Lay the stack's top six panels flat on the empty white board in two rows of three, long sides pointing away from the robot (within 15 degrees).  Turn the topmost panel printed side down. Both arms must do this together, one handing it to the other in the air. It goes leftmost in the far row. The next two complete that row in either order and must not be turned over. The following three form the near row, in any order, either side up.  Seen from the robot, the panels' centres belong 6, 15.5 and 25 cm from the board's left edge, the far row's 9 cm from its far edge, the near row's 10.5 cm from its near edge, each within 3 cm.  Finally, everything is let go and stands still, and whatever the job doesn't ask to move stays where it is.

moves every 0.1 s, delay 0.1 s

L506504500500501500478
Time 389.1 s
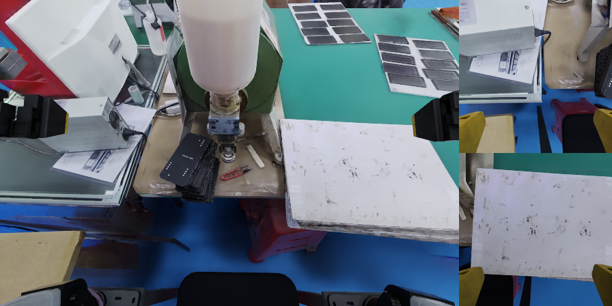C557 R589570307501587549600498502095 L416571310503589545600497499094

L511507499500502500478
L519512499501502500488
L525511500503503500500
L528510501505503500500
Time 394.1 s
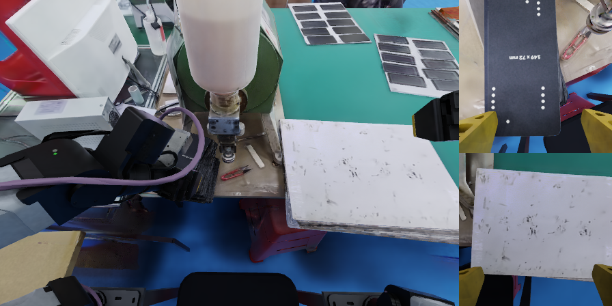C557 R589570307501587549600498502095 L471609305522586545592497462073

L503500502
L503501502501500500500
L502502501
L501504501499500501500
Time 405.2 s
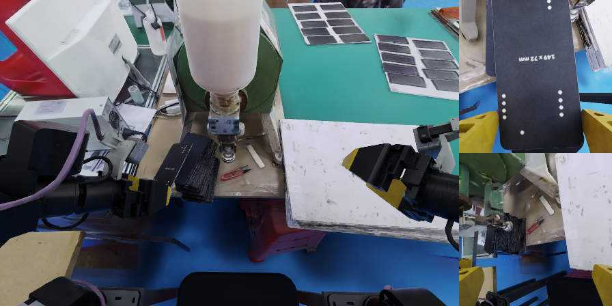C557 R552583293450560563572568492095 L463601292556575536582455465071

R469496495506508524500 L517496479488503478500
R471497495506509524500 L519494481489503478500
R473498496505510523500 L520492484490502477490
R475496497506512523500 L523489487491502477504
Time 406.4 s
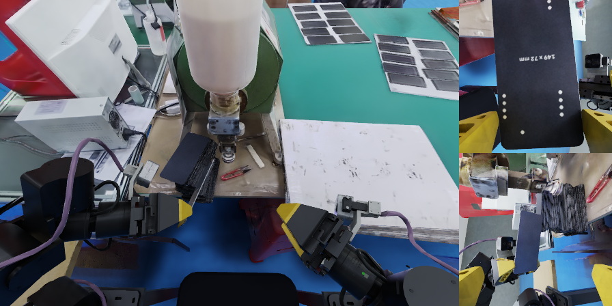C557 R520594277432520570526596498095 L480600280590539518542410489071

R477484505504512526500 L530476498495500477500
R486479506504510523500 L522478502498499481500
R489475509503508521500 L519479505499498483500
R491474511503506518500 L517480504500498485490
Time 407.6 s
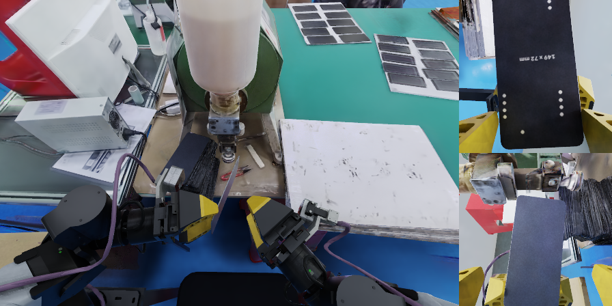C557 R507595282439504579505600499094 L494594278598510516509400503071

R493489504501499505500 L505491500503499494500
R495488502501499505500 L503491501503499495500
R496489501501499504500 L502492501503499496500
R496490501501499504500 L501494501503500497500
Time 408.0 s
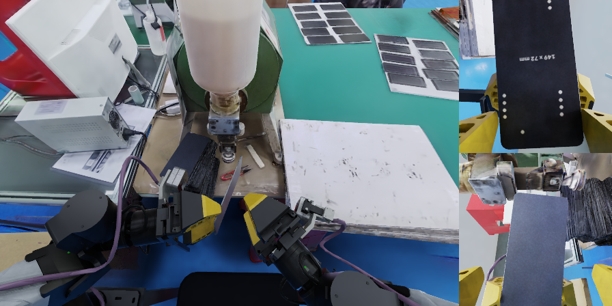C557 R506594283439503579504600500094 L495593278599506516505400504071

R496491501500499503500 L501496500503500498500
R497491501500499503500 L501498500
R497493501
R499497500
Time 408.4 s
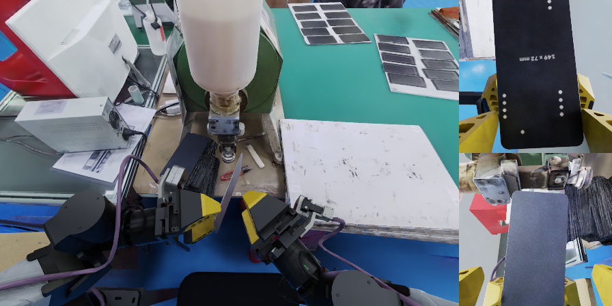C557 R505592283438501579502600500094 L495592278599503516503400502071

hold
hold
R494499505
R489499509
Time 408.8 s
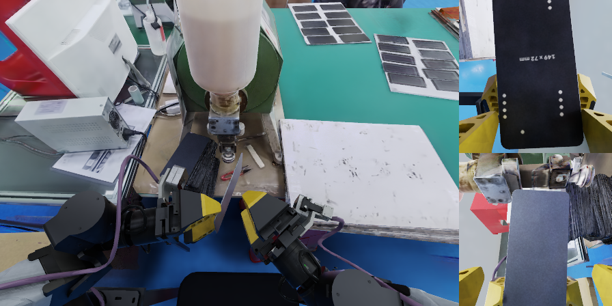C557 R505592283438501579502600500094 L495592278599503516503400502071

R486500511
R486501508
R489500506
R491499505
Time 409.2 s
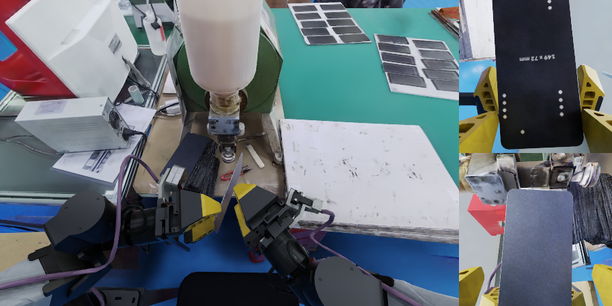C557 R501592286439502579502600499094 L495592278599503516503400501071

R492499505
R492500505
R492501505
R493501504 L500501500500500500490
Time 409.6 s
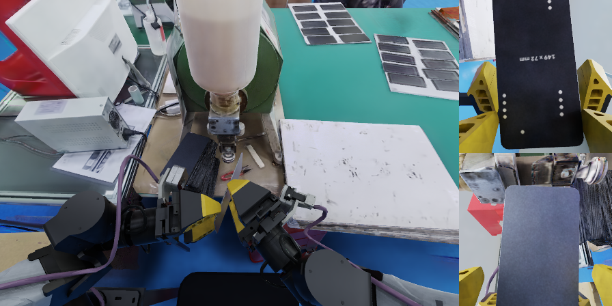C557 R499592288438502579502600499094 L495592278599503516503400501071

R496501502 L500501500500500500504
R498500501
hold
hold
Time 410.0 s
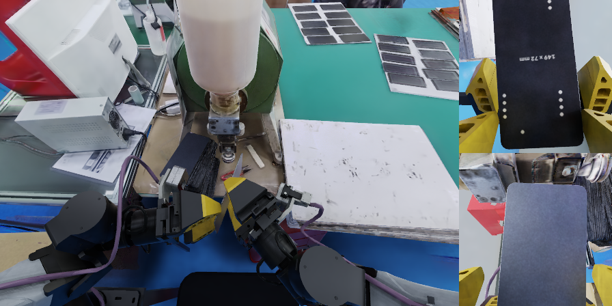C557 R498592289438501578501600500094 L495593278599504516503400501071

hold
hold
hold
hold
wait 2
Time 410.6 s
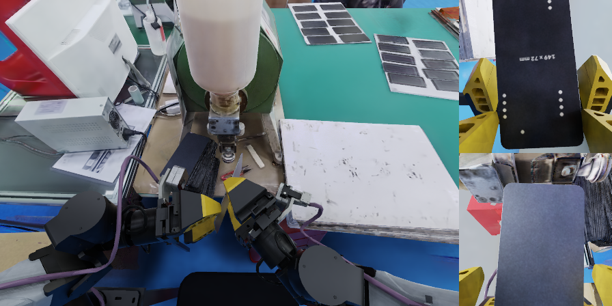C557 R497592289438501578501600500094 L495592278599503516503400501071

hold
hold
R500501500500500500469
R500501500500500500470
R500500500500500500484
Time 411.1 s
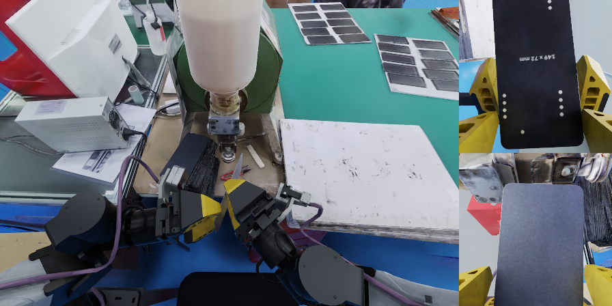C557 R497592289438501579501600499076 L495592278599503516503400501071

R500500499501500500492
R500500499501500500492
R500500500501500500493
hold
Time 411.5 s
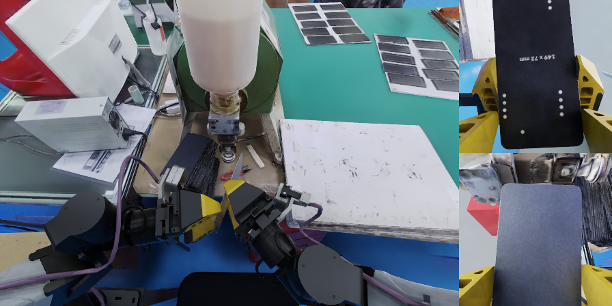C557 R497592289438501579501600500072 L495592278599503517503400501071

hold
hold
hold
L500500500499500500521
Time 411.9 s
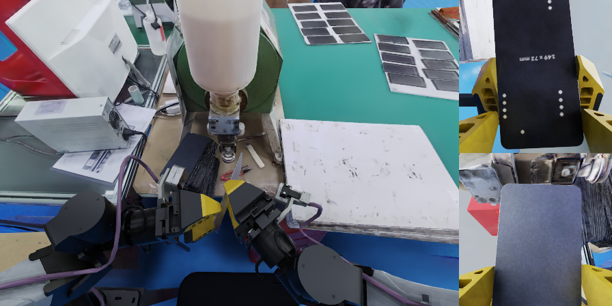C557 R497592289438501579501600500072 L495592278599503517503400500071

L500500500499500500521
L500500500499500500513
R500503499
R500504499
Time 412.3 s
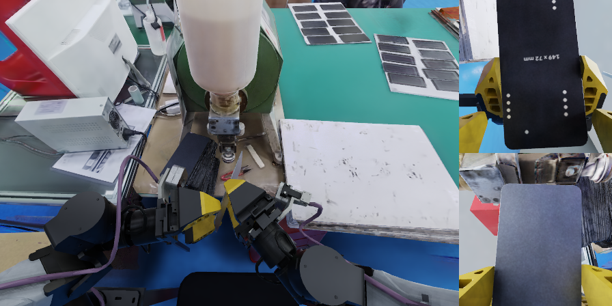C557 R497591289438499579500600501072 L495592278599503517503400500091

R500504499
R507504497 L495500500
R513504495 L490500501
R523504499498499495490 L483501502500500503500
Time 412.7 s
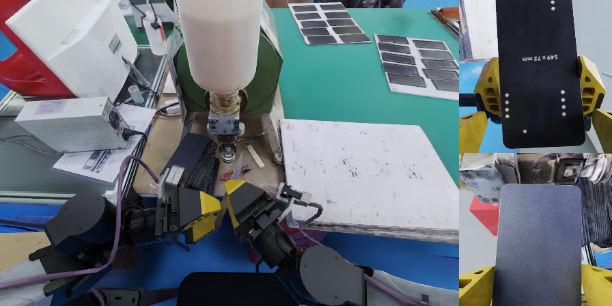C557 R498592289438500579501600501072 L495592278599503517503400501091

R528501505498499492490 L478503504501501506500
R529503513497498487490 L480506505503502511500
R526512517496496481490 L485508505505503516500
R522522518494494476490 L490506506506504518500
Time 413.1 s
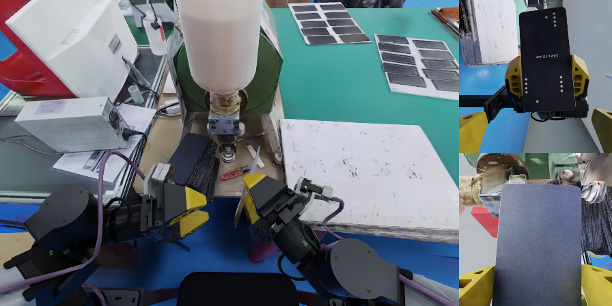C557 R507590292439503579505600500072 L489592281598507520508400499091

R519523517494493475490 L491504506507504519500
R517517517494492476490 L491507506507504520500
R516512516495491477490 L490509506507503521500
R517509517495491478490 L490510507507503521500
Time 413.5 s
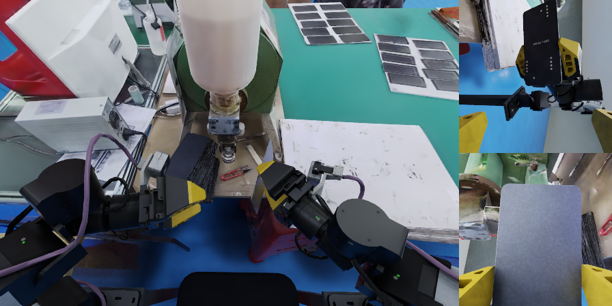C557 R515596300441521578528596495072 L487592284596522519524403492091

R517508516495491479490 L489510508507502521500
R517508517495491479490 L489510509508501521500
R517509517495491478490 L489509510508501521500
R518511518495491478490 L488508511508500520500
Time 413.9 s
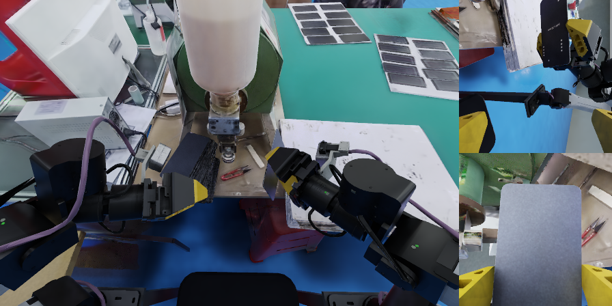C557 R522599308443537574547588492072 L485593286590539519542410485091

R519510518495492478490 L488507511508500520500
R519509518496492479490 L488507511509500521500
R519508519496492479490 L488506512509501521500
R520508519496493479490 L488505512509501521500
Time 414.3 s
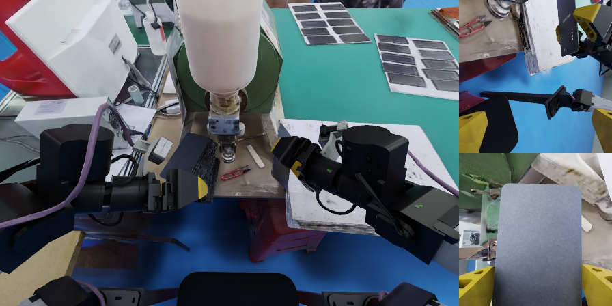C557 R529603315449552568565575491072 L483595290582553522557421479091

R521508520496493479490 L488505511509501521500
R521509520497493479490 L488506510509501521500
R522510521497494479490 L487506512508501521500
R522510521496494479490 L486506513508501521500
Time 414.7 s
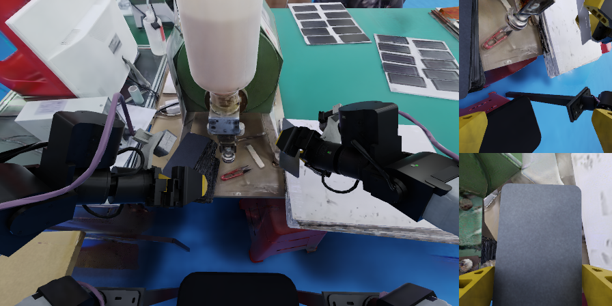C557 R535606323457565563579560492072 L481597293570566526571435473091

R523510522496495479490 L486505513508501521500
R524510523497496479490 L485505513509501520500
R526512523497496478490 L485506513509501520500
R526514522497497478490 L484507515509501521500
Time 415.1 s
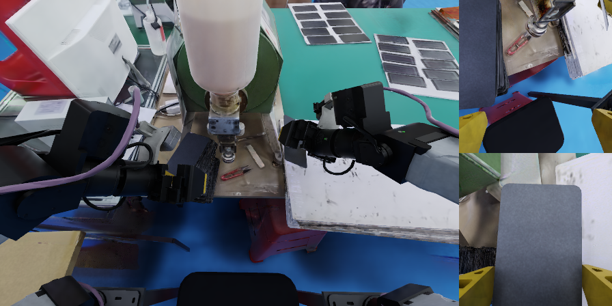C557 R540611331466574558590544495072 L478599297557576531581451468091

R525514523497497478490 L484506516509501521500
R525515523498498478490 L482507517509501521500
R524515522498498479490 L482507517508501520500
R520510516499499484490 L485504512506501515500
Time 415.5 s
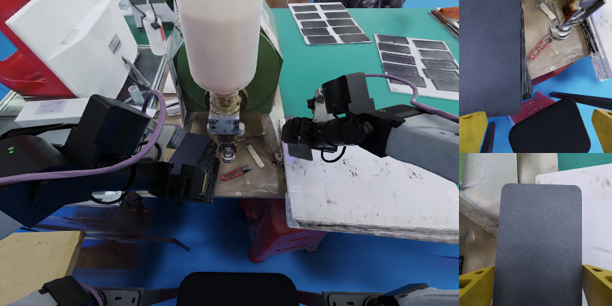C557 R545617338479581554597526499072 L475602301543583536588469465091

R518507514499500486490 L487503511506501514500
R517505513499500487490 L488501510506501512500
R516504514499501488490 L490501510505501512500
R515505512499501489490 L491501510504500510500
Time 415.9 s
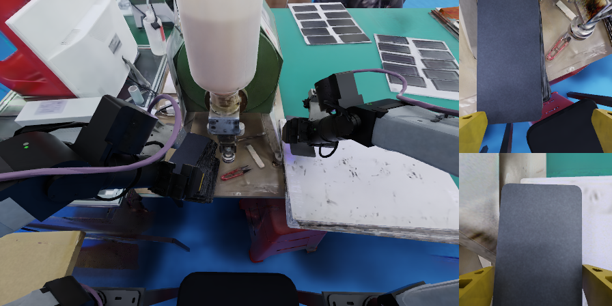C557 R549621342487584553599514502072 L472605304533585540591482463091

R513503508499502491490 L493499508503500508500
R512502507499502492490 L493498507503500507500
R512501508499502493490 L494497507503501506500
R512501509499502493490 L494497507503501507500
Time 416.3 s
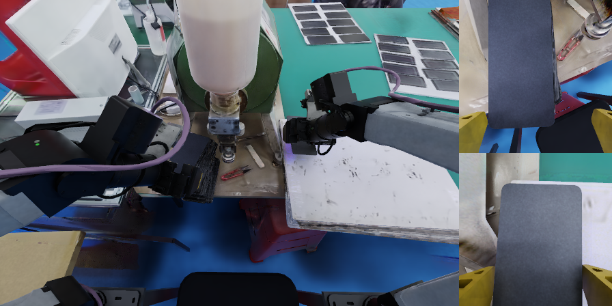C557 R550623344493585552600507504072 L470606306527587542592489463091

R512502508499502493490 L495497507503501507500
R512501507499502494490 L495497507503500506500
R510500505499502495490 L496496505503500504500
R509498503499503496490 L497496504502500503500
